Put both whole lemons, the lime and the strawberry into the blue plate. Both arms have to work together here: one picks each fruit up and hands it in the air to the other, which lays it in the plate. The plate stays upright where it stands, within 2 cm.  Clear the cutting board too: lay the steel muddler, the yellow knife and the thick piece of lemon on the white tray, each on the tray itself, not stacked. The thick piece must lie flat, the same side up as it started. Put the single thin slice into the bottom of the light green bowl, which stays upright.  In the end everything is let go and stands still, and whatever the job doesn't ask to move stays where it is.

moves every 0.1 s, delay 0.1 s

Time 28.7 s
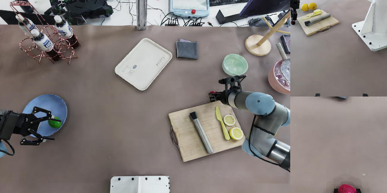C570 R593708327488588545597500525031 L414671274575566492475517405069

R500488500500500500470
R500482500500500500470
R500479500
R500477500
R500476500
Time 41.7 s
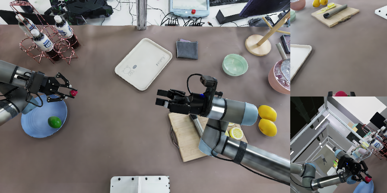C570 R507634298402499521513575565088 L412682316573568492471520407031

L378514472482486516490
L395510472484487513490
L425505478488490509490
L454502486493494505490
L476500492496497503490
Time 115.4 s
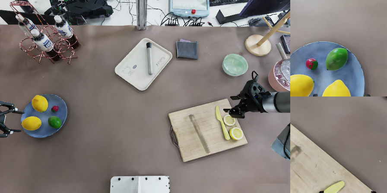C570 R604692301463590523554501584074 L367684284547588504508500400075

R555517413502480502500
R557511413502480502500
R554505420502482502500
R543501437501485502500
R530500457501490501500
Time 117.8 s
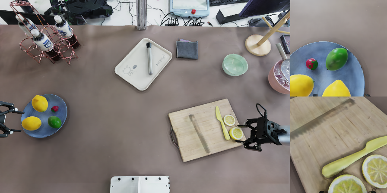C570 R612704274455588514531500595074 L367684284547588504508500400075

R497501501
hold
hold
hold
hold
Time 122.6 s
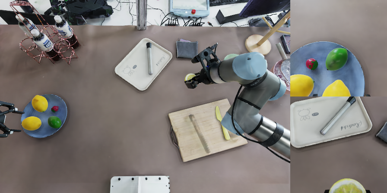C570 R554674333474591531578501563058 L367684284547588504508500400075

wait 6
R496504503500501500490
R484512513500505500490
R465522527500509500490
R439532541500514500490
R414540553501519500490
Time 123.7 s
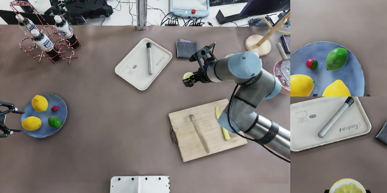C570 R547679339476591533582501557058 L367684284547588504508500400075

R391542559501524500490
R409533546501519500490
R396528545502521500490
R386522540502522500490
R374516537503524501490
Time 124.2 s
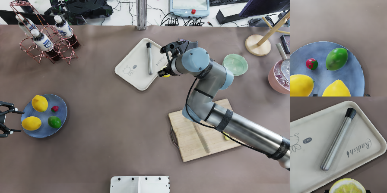C570 R517689355485591539593500537058 L367684284547588504508500400075

R397509526503519501490
R397502520503519501490
R404496513504517501490
R411493509503516501490
R427491505503512501490
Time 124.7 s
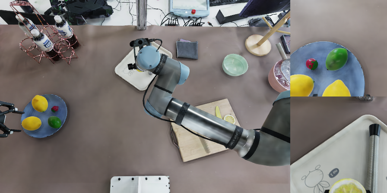C570 R490691362492589544598499520058 L367684284547588504508500400075

R450493502502508501490
R469495499501505501490
R483497498
R490498498
R494499498
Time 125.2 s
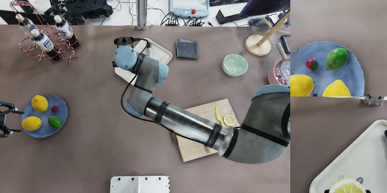C570 R478689363494588546599500513058 L367684284547588504508500400075

R495499498
R497499498
R498499498
hold
hold
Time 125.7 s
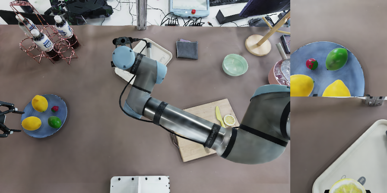C570 R477689363494589546599500512058 L367684284547588504508500400075

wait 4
R501501501
R502502501
R502502501
R501507503
R499522507
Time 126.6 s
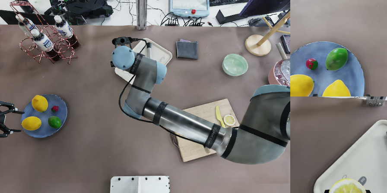C570 R477689362494588546599500513058 L367684284547588504508500400075

R498539512
R496551515
R496555514
R498548511
R498534507
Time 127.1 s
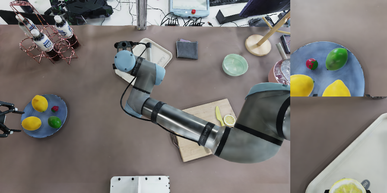C570 R477702366494589546599500512058 L367684284547588504508500400075

R498520504
R497509502
R497503500
R497500500
R497500499
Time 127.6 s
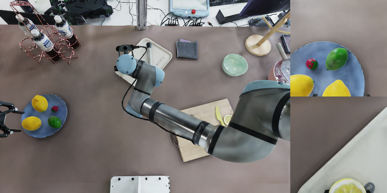C570 R477708368494588546599500512058 L367684284547588504508500400075

R498499499
R498499499
hold
hold
hold
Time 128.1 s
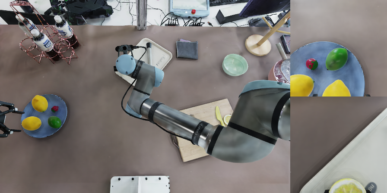C570 R477708367494588546599500512058 L367684284547588504508500400075

R500499500500500500517
R500499500500500500517
R501500501500500500517
R501500501500500500517
R502501501500500499517
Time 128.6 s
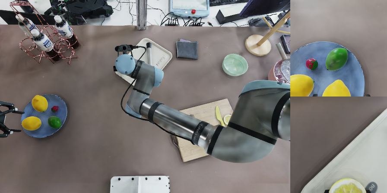C570 R476707367494589546599500513072 L367684284547588504508500400075

R502501501
R502501501
hold
hold
hold
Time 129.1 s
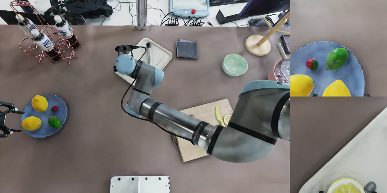C570 R477708367495589546599499513075 L367684284547588504508500400075

hold
R500497500500501501500
R502490499500503502500
R505480497499507504500
R511468494498511506500
R519457490496515507500
R525446485495518508500
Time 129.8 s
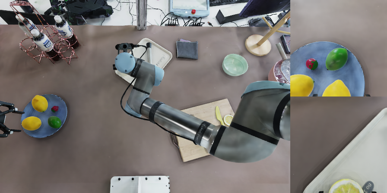C570 R478702367494589546600503506075 L367684284547588504508500400075

R532437479495521509500
R537432474495522509500
R541430470495522509500
R542434468495520509500
R540442470496518508500
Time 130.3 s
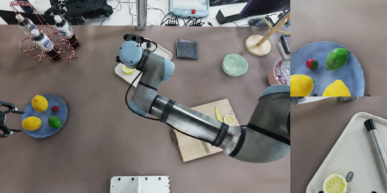C570 R487682360496590542598512485075 L367684284547588504508500400075

R532456476497513506500
R523471483498509504500
R515484490499505502500
R509492494499503501500
R506497497
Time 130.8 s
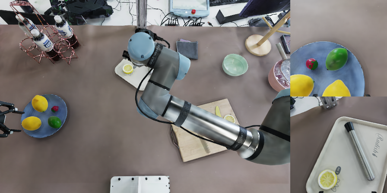C570 R494671354496591541595516474075 L367684284547588504508500400075

R504500498
R503501499
R502501499
hold
hold
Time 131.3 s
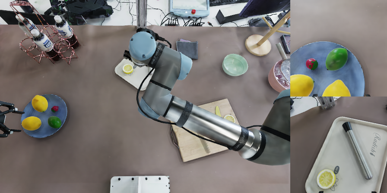C570 R495671354496591540595516473075 L367684284547588504508500400075

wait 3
R505504499499501500500
R520513495498505502500
R543527487495511504500
R571540477492518506500
R599552465489526508500
R624558451486533509500
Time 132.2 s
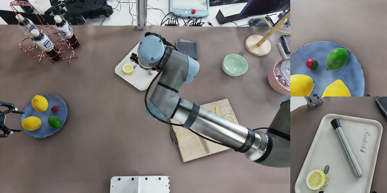C570 R510680349497594535589518459075 L367684284547588504508500400075

R603546458489527507500
R617544448488531508500
R628540437487536508500
R603529447489529506500
R616525435487534506500
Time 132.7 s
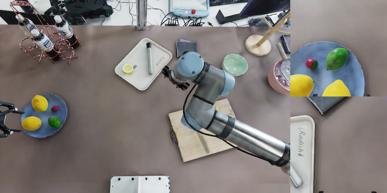C570 R543693335499597524571518432075 L367684284547588504508500400075

R623517424486537506500
R598511438489530505500
R605505428488534504500
R604497423488535504500
R581495438491528502500
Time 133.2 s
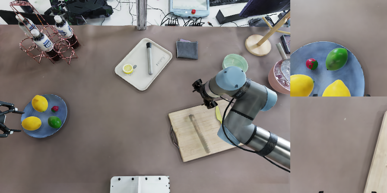C570 R578697312500599511540510409075 L367684284547588504508500400075

R579490435490529502500
R571486437491527501500
R564484441491526501500
R550486452493521501500
R534489467495514501500
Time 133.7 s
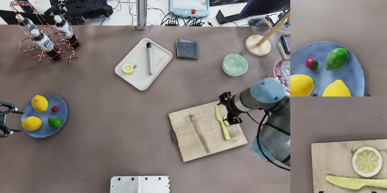C570 R599694294500600502514502401075 L367684284547588504508500400075

R519493481497508501500
R509496490499504500500
R504498495
R501499498
hold
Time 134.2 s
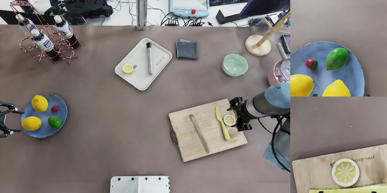C570 R603692290500600500508500400075 L367684284547588504508500400075

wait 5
R505514501
R515540503
R521553503
R519547502
R514534501
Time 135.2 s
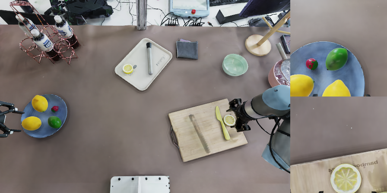C570 R606701291500600500508500400075 L367684284547588504508500400075

R509519500
R505510500
R503504500
hold
R499497500
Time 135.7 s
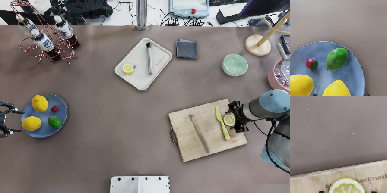C570 R608707291500600500508500400075 L367684284547588504508500400075

R499496500
R498496500
R498496500
R499497501
R499498501
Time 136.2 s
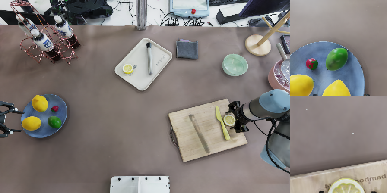C570 R608706291500600500508500400075 L367684284547588504508500400075

hold
hold
hold
hold
R500501500500500500460
R500501500500500500460
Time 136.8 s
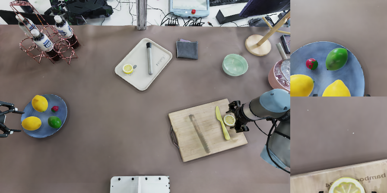C570 R608706291500600500508500400075 L367684284547588504508500400075

R500501500500500500460
hold
R500501500500500500460
R500500500500500500460
R501500500500500500460
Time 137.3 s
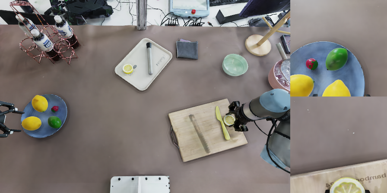C570 R608706291500600500508500400056 L367684284547588504508500400075

R501494507500501500460
R504477526500503499490
R507455549500506498490
R511432567500508498490
R513420573500509499490
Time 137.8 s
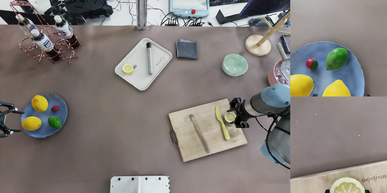C570 R609697301502600500504500400056 L367684284547588504508500400075

R513426563500508499490
R510444544500506500490
R506464527500504500490
R503480514
R501489507
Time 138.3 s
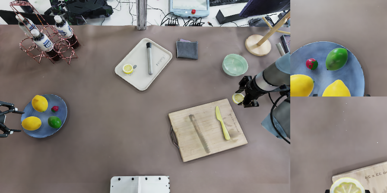C570 R612682313502600500498500400056 L367684284547588504508500400075

R500494503
R500497501
hold
hold
hold
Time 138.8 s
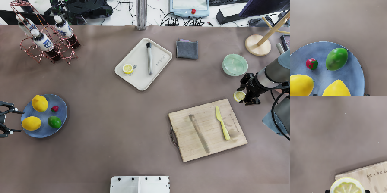C570 R612681314502600500498500400056 L367684284547588504508500400075

hold
R501502506
R504506522500503500490
R507510547500506500490
R512513575500509500490
R516511599500513500490
R520506616500515501490
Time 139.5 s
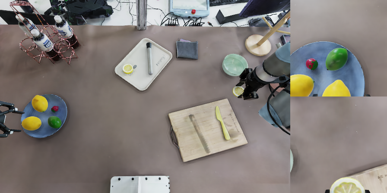C570 R615684330502600500491500400056 L367684284547588504508500400075

R522498622500516501490
R523490619500516502490
R522484605500514502490
R518484581500511502490
R512487554500507501490
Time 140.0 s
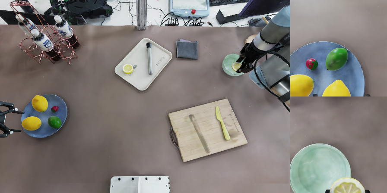C570 R621682360500600500477500403056 L367684284547588504508500400075

R507491531500504500490
R504495516
R502498508
R501499504
R501500502
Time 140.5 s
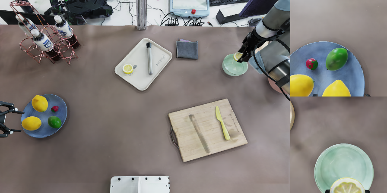C570 R622680368500600500474500403056 L367684284547588504508500400075

hold
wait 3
R501508500
R503528501
R506553501
R508575499
